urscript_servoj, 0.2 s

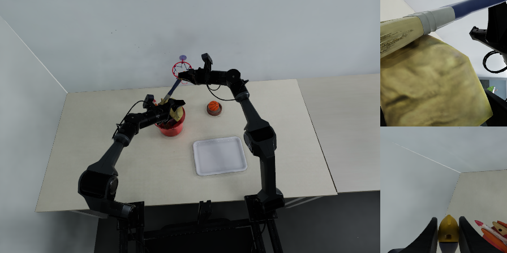R joints 10 129 -126 74 55 -17, 522 27 339, 34 91 -24, 35 -35 -87, 20. L joints -16 89 -65 -79 37 17, 393 58 277, 52 -75 -41, 6 -45 89, 85. Camera -118 12 1071, 47 -1 -88, -5 -100 -2
servoj([0.1678, 2.2582, -2.1970, 1.2836, 0.9654, -0.2898]) # right
rq_move(204) # right
servoj([-0.2854, 1.5578, -1.1283, -1.3801, 0.6453, 0.2955]) # left
rq_move(38) # left

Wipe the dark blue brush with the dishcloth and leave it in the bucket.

servoj([0.1659, 2.2548, -2.1964, 1.2839, 0.9717, -0.2908]) # right
rq_move(229) # right
servoj([-0.2360, 1.4875, -0.9834, -1.4779, 0.6433, 0.4203]) # left
rq_move(75) # left
